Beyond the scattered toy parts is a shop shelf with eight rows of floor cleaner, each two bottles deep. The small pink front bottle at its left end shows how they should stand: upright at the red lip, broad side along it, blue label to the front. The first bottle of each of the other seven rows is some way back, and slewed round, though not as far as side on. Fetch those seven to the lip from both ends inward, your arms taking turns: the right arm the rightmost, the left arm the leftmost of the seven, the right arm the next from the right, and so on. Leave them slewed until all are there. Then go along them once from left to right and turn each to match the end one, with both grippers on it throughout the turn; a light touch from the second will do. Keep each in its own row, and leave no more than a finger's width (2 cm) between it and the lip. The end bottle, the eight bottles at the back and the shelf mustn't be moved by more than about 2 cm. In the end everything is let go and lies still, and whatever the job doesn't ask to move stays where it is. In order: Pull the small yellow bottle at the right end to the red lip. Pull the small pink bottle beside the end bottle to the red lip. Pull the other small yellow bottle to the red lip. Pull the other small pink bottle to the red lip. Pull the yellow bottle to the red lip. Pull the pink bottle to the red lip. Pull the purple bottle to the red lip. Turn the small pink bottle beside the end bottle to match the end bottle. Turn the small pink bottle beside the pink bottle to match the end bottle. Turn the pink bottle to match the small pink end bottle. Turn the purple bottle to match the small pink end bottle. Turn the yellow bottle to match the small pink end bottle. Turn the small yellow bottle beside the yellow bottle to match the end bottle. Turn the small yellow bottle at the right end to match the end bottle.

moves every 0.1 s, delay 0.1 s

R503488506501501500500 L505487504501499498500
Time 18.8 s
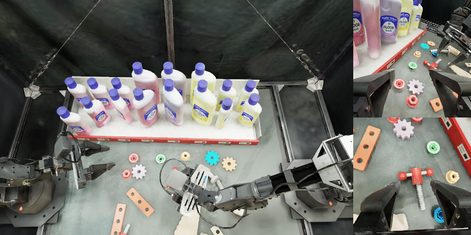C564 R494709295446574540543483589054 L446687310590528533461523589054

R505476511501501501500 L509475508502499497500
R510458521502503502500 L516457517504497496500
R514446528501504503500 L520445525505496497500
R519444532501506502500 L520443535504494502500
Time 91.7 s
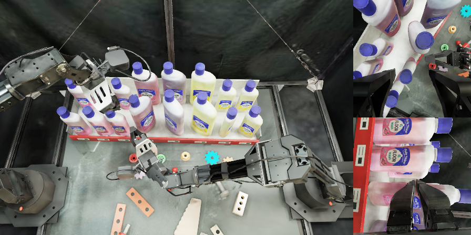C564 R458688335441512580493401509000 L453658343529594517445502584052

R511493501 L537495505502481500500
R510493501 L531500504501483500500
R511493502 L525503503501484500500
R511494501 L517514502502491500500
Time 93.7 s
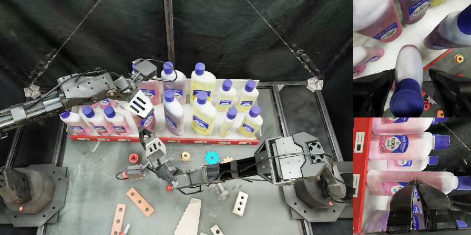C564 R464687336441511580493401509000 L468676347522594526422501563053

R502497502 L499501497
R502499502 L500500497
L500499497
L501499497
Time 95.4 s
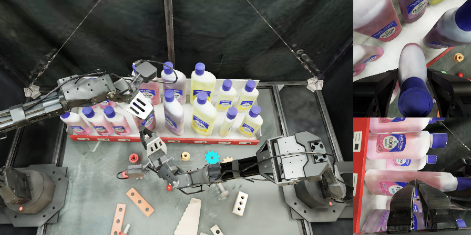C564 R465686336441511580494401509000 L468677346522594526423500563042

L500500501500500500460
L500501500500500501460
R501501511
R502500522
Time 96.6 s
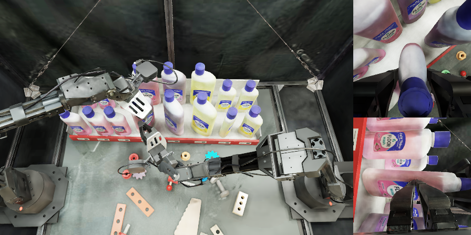C564 R464686340438511578494401509000 L468677347523594526427499569042

R498499513500503500500 L501500491499521499490
R496499512501503500500 L500501490498522499490
R496499511501503500500 L499500489498522499490
R496501510 L500500488498522499490
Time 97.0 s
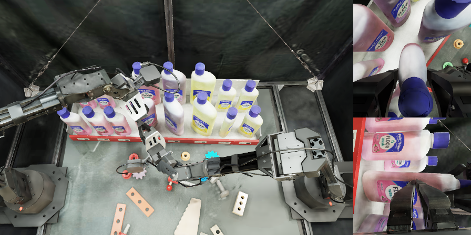C564 R463686340439511578494401510000 L468677346529594520448498586042

R497502511 L500500487498522499490
R496502511 L499500487497522499490
R497503512 L498500488497522500490
R498503513 L499500487497522500490
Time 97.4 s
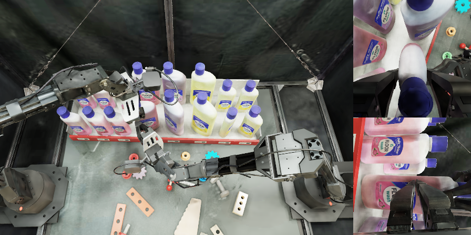C564 R461685339439511578494401509000 L468677345533594511475497597042

R499503515500503500500 L500500489497522500490
R500504519500504500500 L500501491497521500490
R501504519500504500500 L500500494497513499490
R503504519500504499500 L501499495497505499490
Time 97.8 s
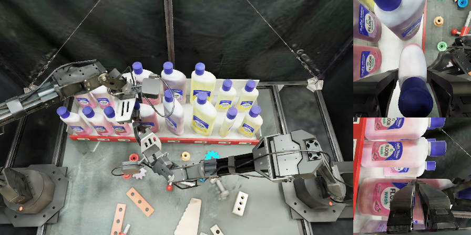C564 R460685338438511578494401509000 L468677343534594502502498600042

R504504512501504499500 L500500496
R504504507500504499500 L500500496
R503504504500504499500 L500500496
R502504501500503499500 L500501497
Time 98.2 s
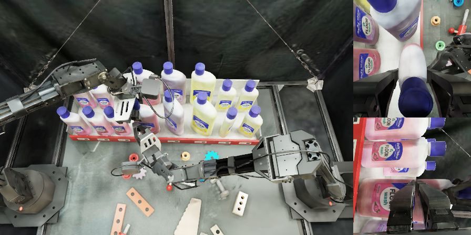C564 R460685338438511578494401509000 L468677342535594500504499600042

R501504500
R501504499
R499504496
R499504495
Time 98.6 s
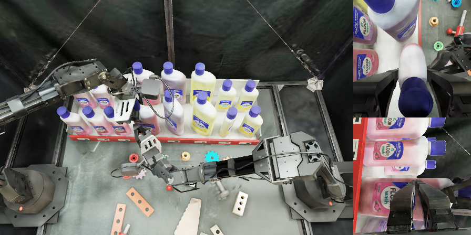C564 R461685337440511579494401510000 L469677341535594498504500600042

R498504495
R498504497
R498504498
R497504498
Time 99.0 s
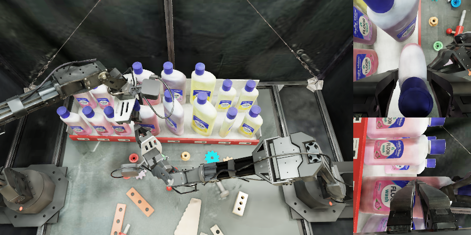C564 R461685336441511580494401510000 L468677341535594498504501600042

R497504499
R497504498
R498504497
R498503497
R497501497
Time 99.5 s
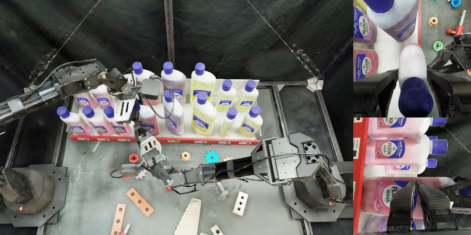C564 R461686336441511580494401510000 L468677341535594498504501600042

R498501498
R499500498
hold
hold
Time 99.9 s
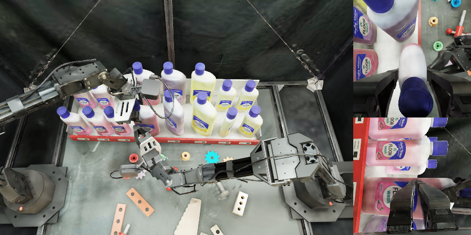C564 R461686336441511580494401509000 L468677341535594498504501600042

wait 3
R500500500500500500540 L499500501500500500514
R500500500500500500540 L500500500500500500512
R500500500500500500540 L500500500500500500511
R500500500500500500523
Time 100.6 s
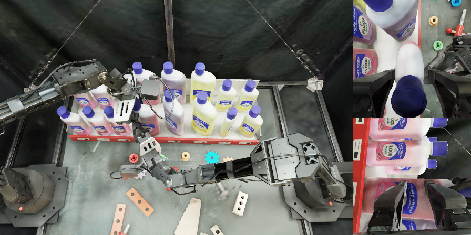C564 R460686336441512580493401510036 L468677341535594498504500600051

R500497501501500501511
R501497504
R502498504
R502498503
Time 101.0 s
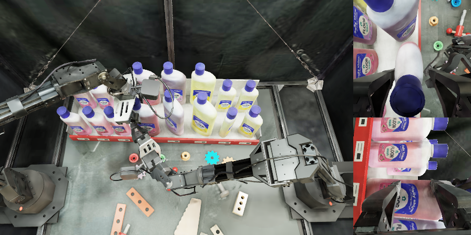C564 R460686335440511579493401509052 L468677341535594498504500600052

R501498503
R508495499496504501500
R514491496492507502500
R521483491487509504500
R527476487484511505500
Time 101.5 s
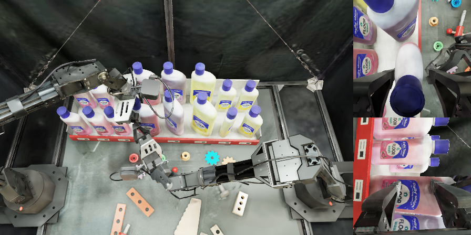C564 R462686333444516581495401516052 L469676341535594498504500600052

R531472487483513505500 L499486501503501500500
R532472487483513505500 L499472501505501500500
R529475487484512505500 L499460500508502498500
R525482482484510504500 L500452499510502496500
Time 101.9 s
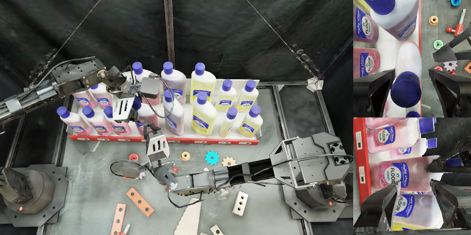C564 R473678331456529585505406535052 L468673341534594500505498600053

R519488480487506502500 L499457500509502496500
R519484479486507503500 L494466497511502496500
R522482478484508504500 L489474495512501496500
R523479478483510505500 L479484488517502496500
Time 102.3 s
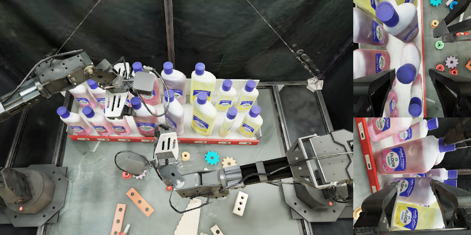C564 R482674327466543584513414549052 L466660340537593509508487599053

R522478477482510505500 L471494483520502496500
R514485482488505504500 L478498487515502497500
R513486485488505504500 L477502487516502497500
R514485486486507504500 L472505486519501497500
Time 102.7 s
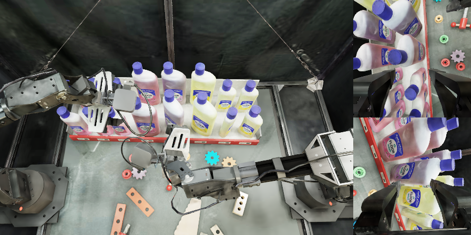C564 R490668322475556579524425562052 L458658335540588526510468594053

R510488488489505503500 L480503488515502497500
R509488493488506503500 L486506489516504497500
R510487497485508504500 L486511492519502497500
R510485502482510505500 L492513490521503497500
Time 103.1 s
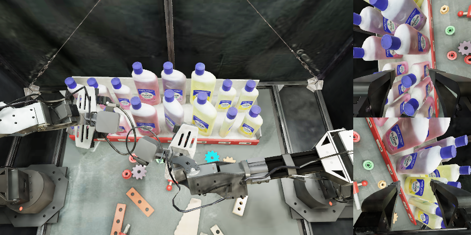C564 R495664319480567571533436569052 L451659330543580541510450586053

R508486506482511506500 L500515491522504498500
R505488511482511506500 L511518497523504498500
R502489514482510505500 L519522499524505498500
R499490518483510505500 L527525501524505498500
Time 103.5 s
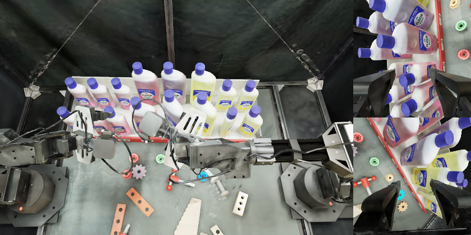C564 R498661322485579560546452575052 L450664327547568556509433574053

R496493521483510505500 L533526503524505499500
R493500515488506503500 L526521503518505500500
R491502518488505502500 L527520503518505500500
R488502520486506503500 L530522503519504499500
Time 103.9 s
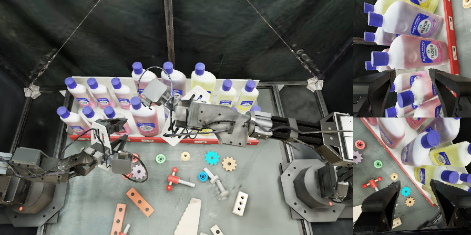C564 R499656330488589544560471575052 L460672328551549570509416553053

R490503518488505503500 L525520502516504500500
R490503522489506503500 L525520501517504500500
R489503520489505503500 L525520502516504499500
R489503519489505503500 L524520501516504500500
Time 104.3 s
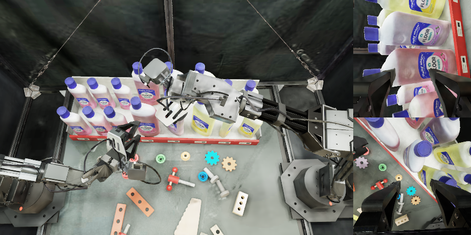C564 R497655337489594532568484572052 L468679330554535577508407536053

R491503513492502502500 L516512500511503500500
R491503510494502501500 L515508499509502499500
R490502508494501502500 L515507499508502498500
R491503508494501502500 L515507499508502498500
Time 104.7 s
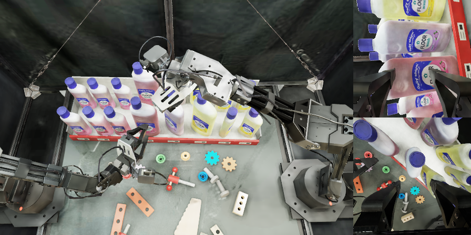C564 R496655342489596525573491568052 L473683331555526579510404525053

R493503509495501502500 L513506499507502498500
R494503508496500501500 L512504499506502498500
R493504506496500501500 L510504500505502499500
R493504505497500501500 L510503500504502498500
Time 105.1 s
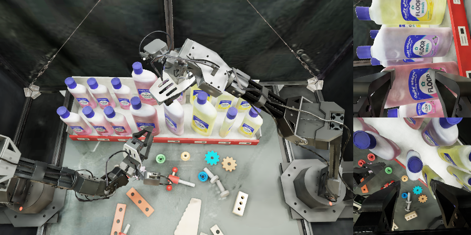C564 R494655345488598519575496566052 L477686331556519581510402516053

R493503505497500502500 L509502500504501498500
R493503504497499501500 L508503501504501498500
R494503503 L506501501503501498500
R495504501 L504500500
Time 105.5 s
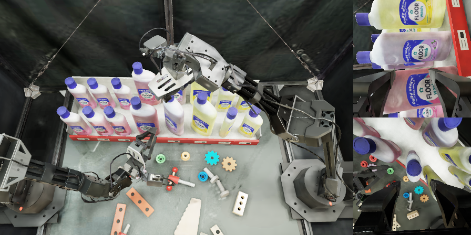C564 R494655347488598516576499564052 L479688331558515580510401512053

R495503499 L502498501
R495503499 L501498501
R495503499 L501499501
R494504499 L501499501
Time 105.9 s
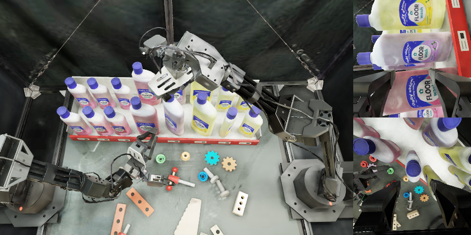C564 R494655348488598515577499564052 L480688331558514580510401511053

R496503500
R497502499
hold
hold
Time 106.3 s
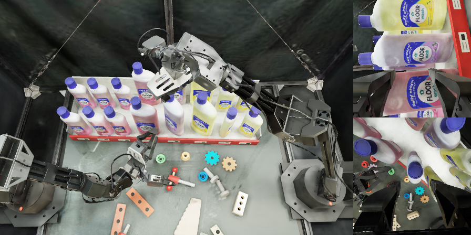C564 R493655348487598515576500565052 L480688331558513580509401510053

hold
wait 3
R501510500 L515501503499499500460
R501519499 L530500506500499500460
R501512500 L524501504500500500460
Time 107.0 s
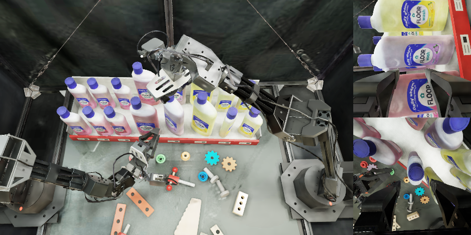C564 R492659348488598514575499566052 L483688331558513580508401511030

R502512499500500501500 L518501503500500501479
R503515499 L514500502500500501495
R502518500500501500500 L514500501
R501509500 L508499501
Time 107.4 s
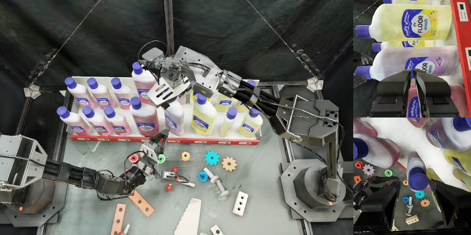C564 R492667347489599514575499567052 L490688333558513581508401511000

R502506501 L507500501
R502507500 L507501501
R502506500 L507500501
R503502501500501501500 L506500500
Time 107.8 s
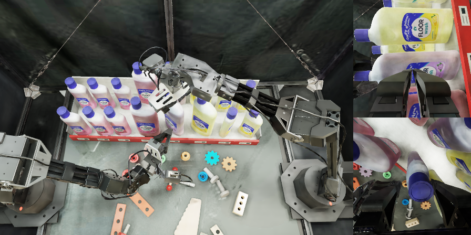C564 R492673347490599513575499567052 L492688333558513581508401511000

R503501501 L505499500
R502501500 L505499500
R502501500 L505499500
R502501500 L504500501
